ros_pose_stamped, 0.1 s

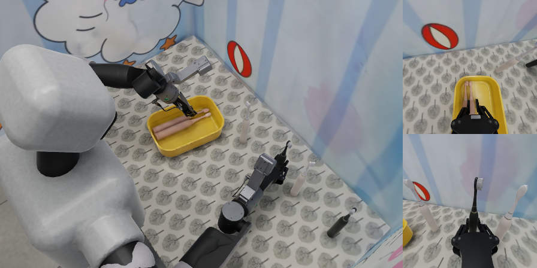R 524 -123 95, 95 22 -21, 23 -97 -1, 24. L 424 195 87, 46 -9 -88, -17 -98 1, 17. Camera 12 -403 1118, 32 42 -85, 80 -60 0
right_pose: {position: {x: 0.5238, y: -0.1226, z: 0.0955}, orientation: {x: -0.773, y: -0.085, z: -0.625, w: 0.075}}
right_gripper: {position: 0.0236}
left_pose: {position: {x: 0.4240, y: 0.1951, z: 0.0873}, orientation: {x: 0.967, y: -0.084, z: 0.241, w: 0.024}}
left_gripper: {position: 0.0172}

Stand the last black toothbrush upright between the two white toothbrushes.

right_pose: {position: {x: 0.5289, y: -0.1214, z: 0.0938}, orientation: {x: -0.772, y: -0.087, z: -0.625, w: 0.076}}
right_gripper: {position: 0.0005}
left_pose: {position: {x: 0.4229, y: 0.1976, z: 0.0849}, orientation: {x: 0.969, y: -0.081, z: 0.234, w: 0.019}}
left_gripper: {position: 0.0165}
